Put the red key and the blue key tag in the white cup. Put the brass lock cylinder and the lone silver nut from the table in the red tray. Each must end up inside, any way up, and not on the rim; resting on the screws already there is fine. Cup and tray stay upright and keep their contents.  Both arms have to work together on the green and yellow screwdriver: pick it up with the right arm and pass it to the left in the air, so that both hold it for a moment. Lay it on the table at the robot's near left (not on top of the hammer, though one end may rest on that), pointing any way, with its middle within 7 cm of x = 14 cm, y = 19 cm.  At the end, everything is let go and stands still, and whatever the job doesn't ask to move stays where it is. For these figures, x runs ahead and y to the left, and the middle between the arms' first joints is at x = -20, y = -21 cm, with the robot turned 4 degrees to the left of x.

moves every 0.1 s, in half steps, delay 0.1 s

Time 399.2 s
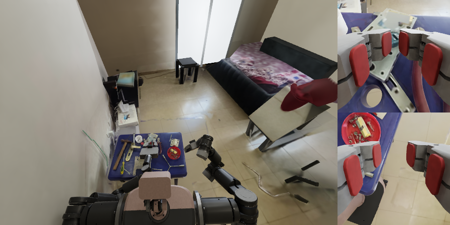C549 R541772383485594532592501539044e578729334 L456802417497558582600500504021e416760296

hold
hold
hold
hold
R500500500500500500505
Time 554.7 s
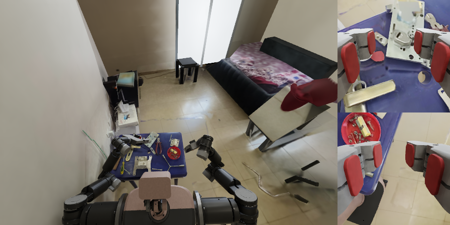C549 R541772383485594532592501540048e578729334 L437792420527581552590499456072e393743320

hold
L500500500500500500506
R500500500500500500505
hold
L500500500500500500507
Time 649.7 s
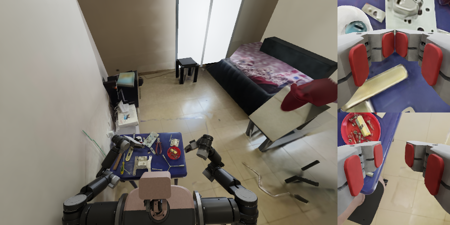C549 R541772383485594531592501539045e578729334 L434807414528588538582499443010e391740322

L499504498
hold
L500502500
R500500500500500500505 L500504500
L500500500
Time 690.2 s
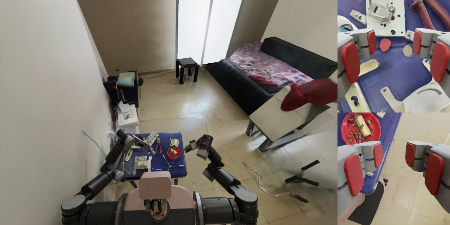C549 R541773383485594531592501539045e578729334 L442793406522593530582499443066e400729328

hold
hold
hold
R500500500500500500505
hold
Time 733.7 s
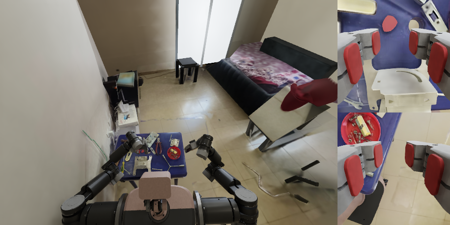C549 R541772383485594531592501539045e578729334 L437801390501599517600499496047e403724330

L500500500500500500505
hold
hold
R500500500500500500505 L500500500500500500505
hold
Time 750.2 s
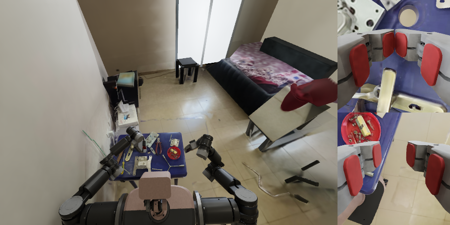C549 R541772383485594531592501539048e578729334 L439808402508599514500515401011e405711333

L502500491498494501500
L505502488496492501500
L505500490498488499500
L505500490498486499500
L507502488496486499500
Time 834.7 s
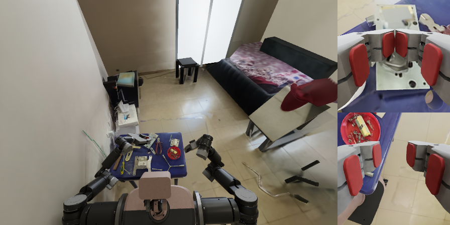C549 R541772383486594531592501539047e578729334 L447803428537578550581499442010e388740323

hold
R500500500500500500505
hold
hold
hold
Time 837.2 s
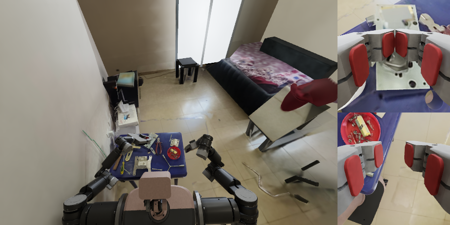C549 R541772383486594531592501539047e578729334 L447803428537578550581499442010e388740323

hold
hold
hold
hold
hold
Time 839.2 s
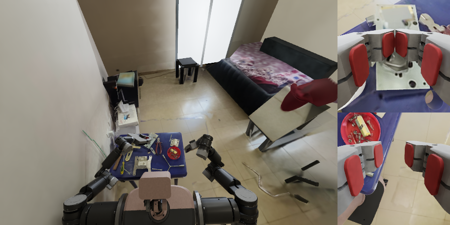C549 R541772383486594531592501539048e578729334 L447803428537578550581499442010e388740323

hold
hold
hold
hold
hold
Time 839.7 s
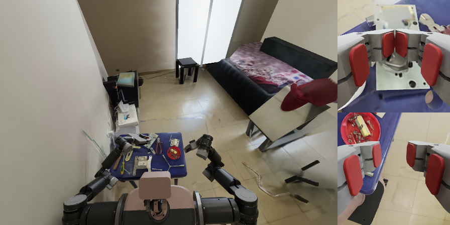C549 R541772383486594531592501539047e578729334 L447803428537578550581499442010e388740323

hold
hold
hold
hold
R500500500500500500505
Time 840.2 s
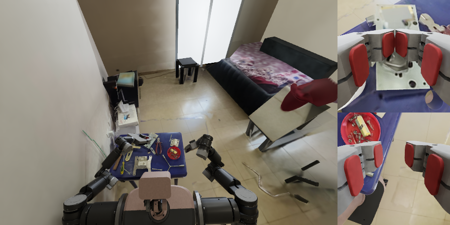C549 R541772383486594531592501539049e578729334 L447803428537578550581499442010e388740323

hold
hold
hold
hold
hold
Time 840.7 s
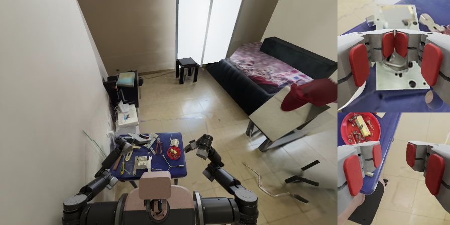C549 R541772383486594531592501539043e578729334 L447803428537578550581499442010e388740322

hold
L498500499
L497500497
L498500499
R500500500500500500505 L498502499
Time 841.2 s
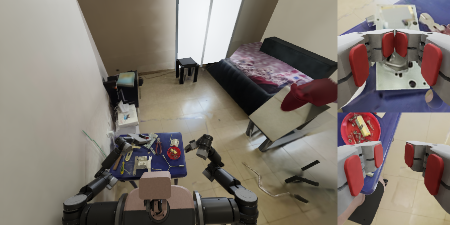C549 R541772383486594531592501539048e578729334 L447803427537578550581499442010e388740322

L497502497
L495500497
hold
L498500499
L497500497
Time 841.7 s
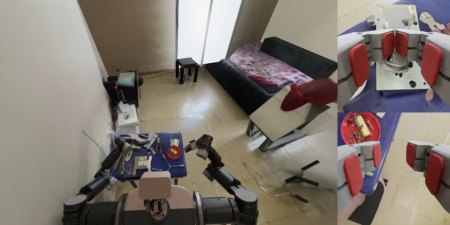C549 R541772383486594531592501539044e578729334 L446803427537578550581498442010e387741322

L494502495
hold
hold
L497500497
R500500500500500500506 L497500497
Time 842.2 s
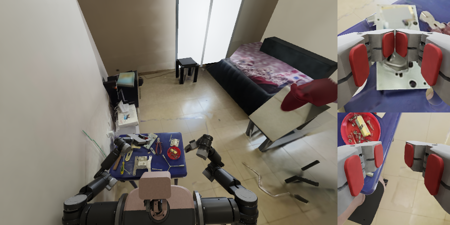C549 R541772383486594531592501539048e578729334 L446803426537578550581499442010e387741321

L497500497
L495500497
hold
hold
hold
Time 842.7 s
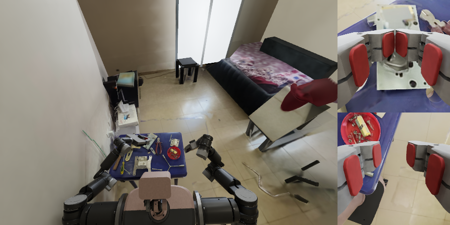C549 R541772383486594531592501539044e578729334 L445803426537578550581498442010e386742321

hold
hold
hold
hold
R500500500500500500505
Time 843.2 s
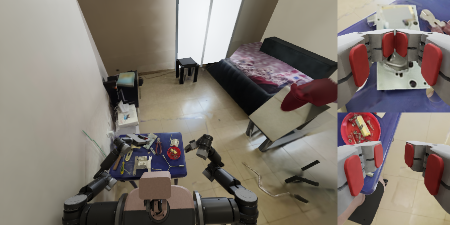C549 R541772383486594531592501539048e578729334 L445803426537578550581498442010e386742321

hold
hold
L504490505
L507480508498500501500
L501456510495498504500
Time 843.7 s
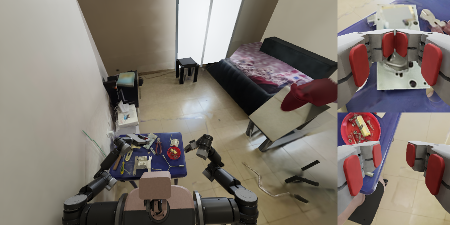C549 R541772383486594531592501539045e578729334 L444803426536579549582499442010e387738323

L495432512494496506500
R500500500500500500505 L479428521490488507500
L466436527486480508500
L472452523490482507500
R500500500500500500505 L482466516495488504500
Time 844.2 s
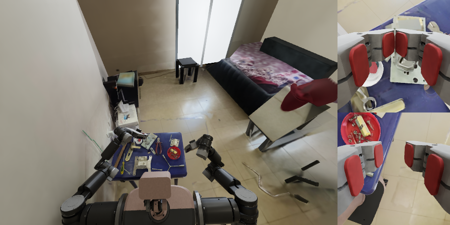C549 R541772383486594531592501539047e578729334 L438787431525586545588499452010e392722331

L492486507
L499492502
hold
hold
hold
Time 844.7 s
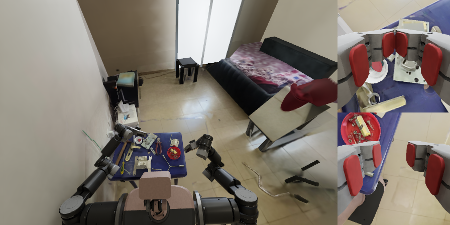C549 R541772383486594531592501539044e578729334 L437786431523587544589499455010e394716333

hold
hold
hold
hold
R500500500500500500506
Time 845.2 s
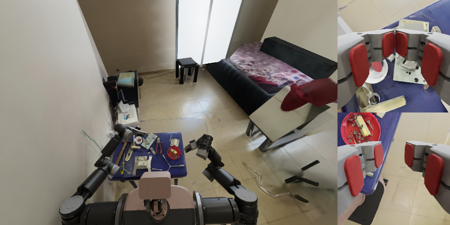C549 R541772383486594531592501539046e578729334 L437786431523587544589499455010e394716333

hold
hold
hold
hold
hold
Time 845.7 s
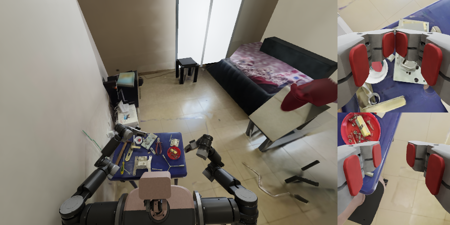C549 R541772383486594531592501539044e578729334 L437786431523587544589499455010e394716333

hold
hold
hold
hold
R500500500500500500505
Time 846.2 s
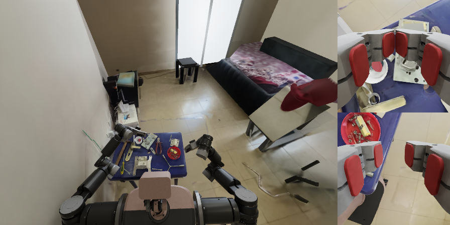C549 R541772383486594531592501539049e578729334 L437786431523587544589499455010e394716333

hold
hold
hold
hold
hold
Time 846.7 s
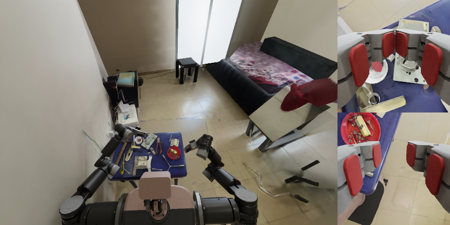C549 R541772383486594531592501539046e578729334 L437786431523587544589499455010e394716333

hold
R500500500500500500505
hold
hold
R500500500500500500505
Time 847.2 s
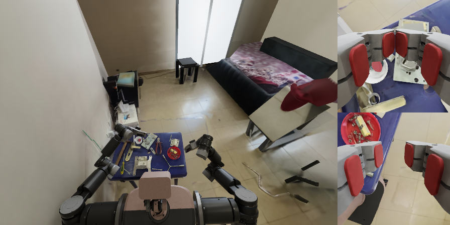C549 R541772383486594531592501539048e578729334 L437786431523587544589499455010e394716333

hold
hold
hold
hold
hold
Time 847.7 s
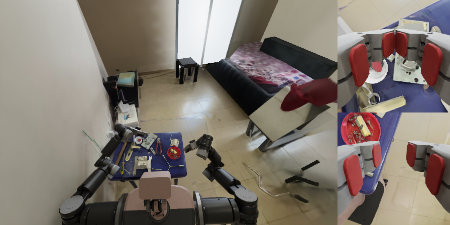C549 R541772383486594531592501539047e578729334 L437786431523587544589499455010e394716333

hold
R502500499500500500505
hold
hold
hold
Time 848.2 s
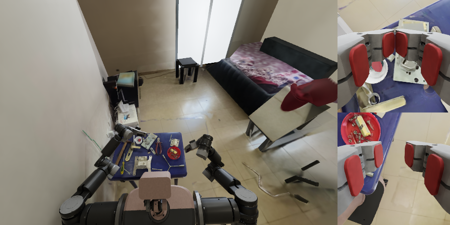C549 R541772383486594531592501539047e578729334 L437786431523587544589499455010e394716333

hold
hold
hold
R500500500500500500505
hold
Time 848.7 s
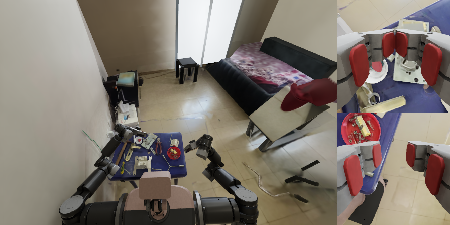C549 R541772383486594531592501539048e578729334 L437786431523587544589499455010e394716333

hold
hold
hold
hold
hold
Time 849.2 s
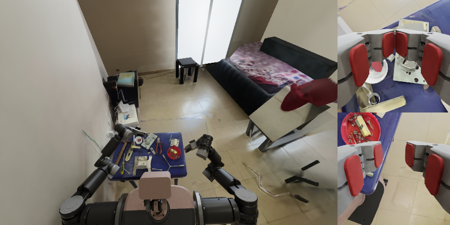C549 R541772383486594531592501539043e578729334 L437786431523587544589499455010e394716333

R500500500500500500505
hold
hold
R500500500500500500505 L495490489500498500540
L489482478500496500540
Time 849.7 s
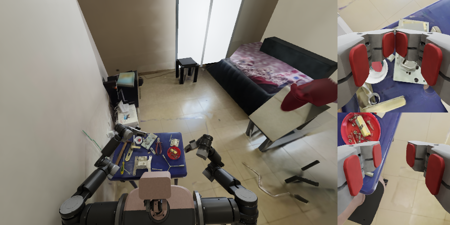C549 R541772383486594531592501539048e578729334 L437786431523587544589499455024e394717333

L482466462500494500540
L474456447500490500540
L472450442500488500540
L471450440500488500522
L472448442502488499506e506518494
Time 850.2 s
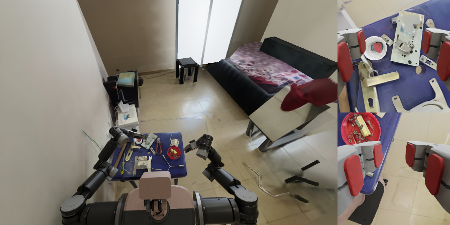C549 R541772383486594531592501539042e578729334 L431774416519587545593498464106e390723331

R498500501500500500506 L472450442502488499500e513512496
L483462457500492500500
L489474472500496500500
R500500500500500500505 L496486487
L499496498
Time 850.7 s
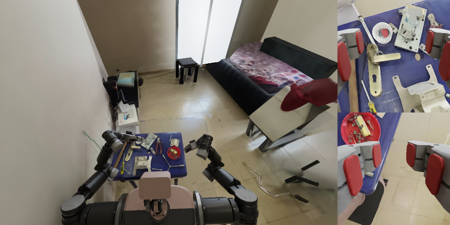C549 R541772383486594531592501539048e578729334 L425766407515587547595499470106e391725330

hold
hold
hold
hold
hold
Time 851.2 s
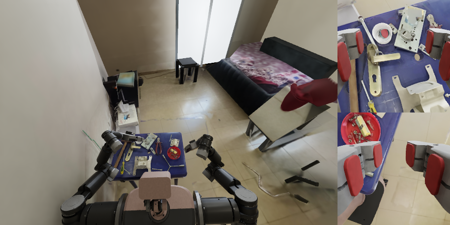C549 R541772383486594531592501539043e578729334 L425765407515587547595499470106e391725330

R500500500500500500505
hold
hold
hold
hold
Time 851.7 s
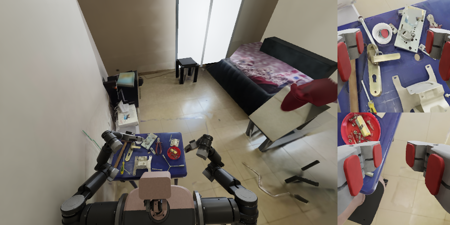C549 R541772383486594531592501539048e578729334 L425765407515587547596499470106e391725330

hold
hold
R500500500500500500505
hold
hold
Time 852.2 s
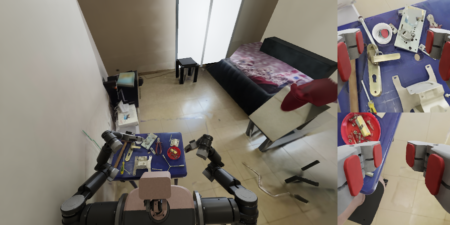C549 R541772383486594531592501539042e578729334 L425765407515587547596499470106e391725330

R500500500500500500505
hold
hold
R500500500500500500505
hold
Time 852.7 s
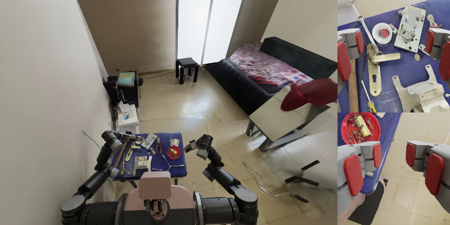C549 R541772383486594531592501539048e578729334 L425765407515587547596499470106e391725330

hold
hold
hold
hold
hold
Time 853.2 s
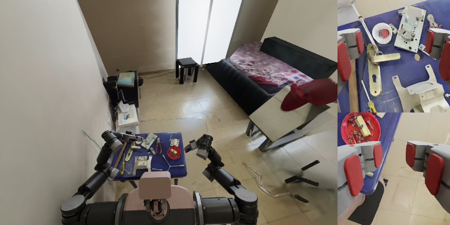C549 R541772383486594531592501539043e578729334 L425765407515587547596499470106e391725330

R500500500500500500505
hold
hold
hold
hold
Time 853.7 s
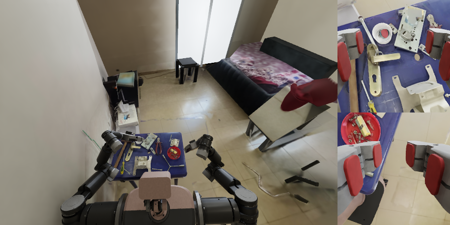C549 R541772383486594531592501539048e578729334 L425765407515587547596499470106e391725330

hold
hold
hold
hold
hold
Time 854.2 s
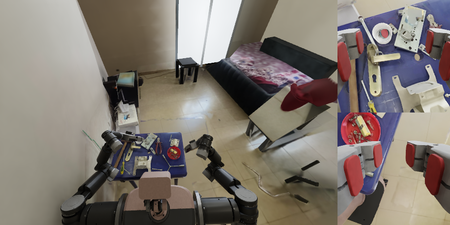C549 R541772383486594531592501539042e578729334 L425765407515587547596499470106e391725330

R500500500500500500506
hold
hold
hold
hold
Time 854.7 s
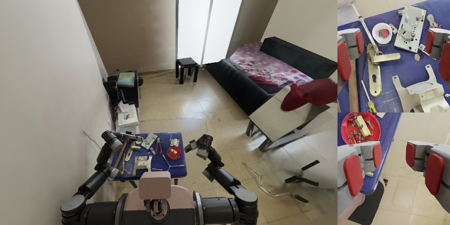C549 R541772383486594531592501539049e578729334 L425765407515587547596499470106e391725330

hold
hold
hold
hold
hold
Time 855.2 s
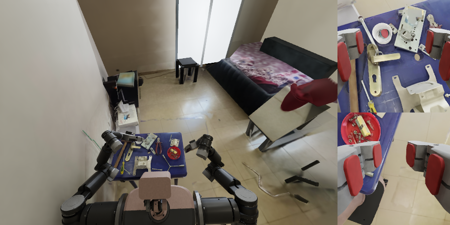C549 R541772383486594531592501539045e578729334 L425765407515587547596499470106e391725330

hold
hold
hold
hold
hold
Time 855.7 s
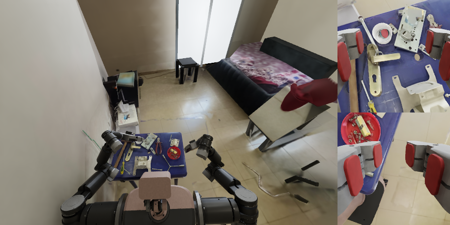C549 R541772383486594531592501539049e578729334 L425765407515587547596499470106e391725330

hold
hold
R500500500500500500505
hold
hold
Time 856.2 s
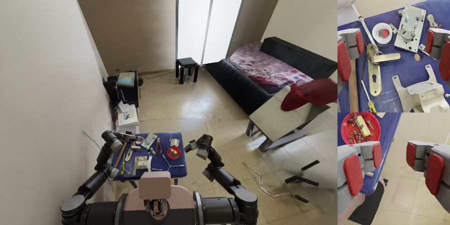C549 R541772383486594531592501539045e578729334 L425765407515587547596499470106e391725330

hold
hold
hold
R485506507502496501465
R472510513502492501468
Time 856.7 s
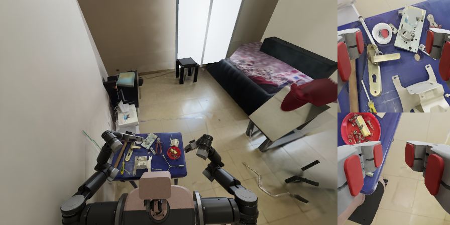C549 R540772384485594532592501540015e578729334 L425765407515587547596499470106e391725330

R447518526503486503500
R424526540505482503506
R417530542507482502500
R415532543507480504500
R415532543506480505500e502486508
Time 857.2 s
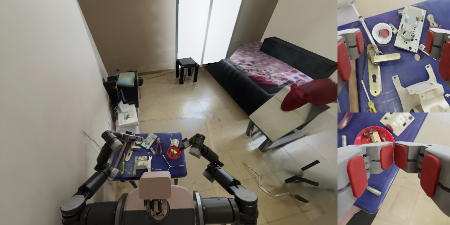C549 R521779394477591534584501554009e577728334 L425765407515587547596499470106e391725330

R417530542505480503500e502476512
R419530543507480502500
R419534543507482504500
R431552540503486503500
R443568538502490501500e485478505
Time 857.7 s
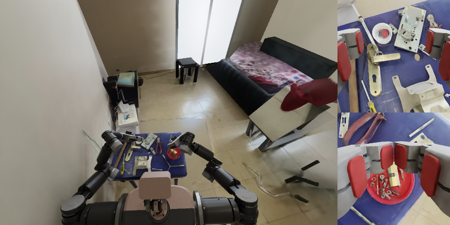C549 R501788404468589534574501567009e574725335 L425765407515587547596499470106e391725330

R466556525e494482506
R491540517
R496520507
R498506501
hold
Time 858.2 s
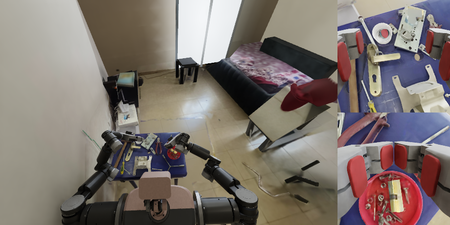C549 R494797409467588534572501569009e572723336 L425765407515587547596499470106e391725330

hold
R500502500
R499502498
R499504498
R499506498
R499506498
R499504498e503494503
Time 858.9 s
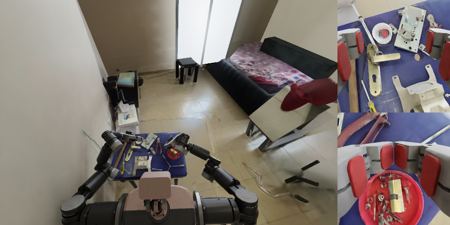C549 R494799409467588534572500570009e572724335 L425765407515587547596499470106e391725330

R499504498e505494503
R502508499
R500506500
R499506498
hold
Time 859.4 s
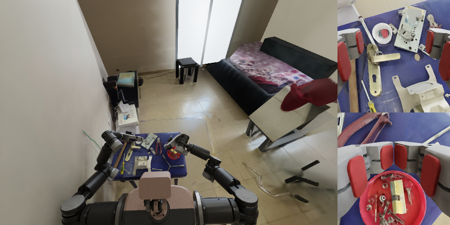C549 R493799408467588534571500570009e572724336 L425765407515587547596499470106e391725330

R499504498
R500504500
R499506498
R499506498
R499506498
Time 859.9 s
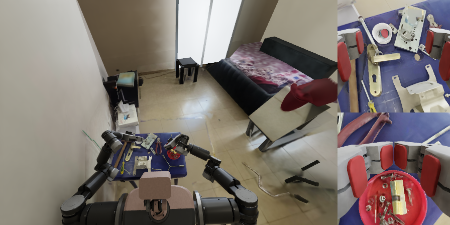C549 R493800408467588534572500570009e572724335 L425765407515587547596499470106e391725330

R500504500
R502504499
R499506498
R499508498
R499506498
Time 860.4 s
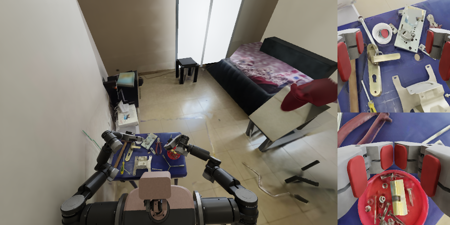C549 R493802408467588534571500570009e573725335 L425765407515587547596499470106e391725330

R499506498
R499506498
R499504498
R499504498
R500506500
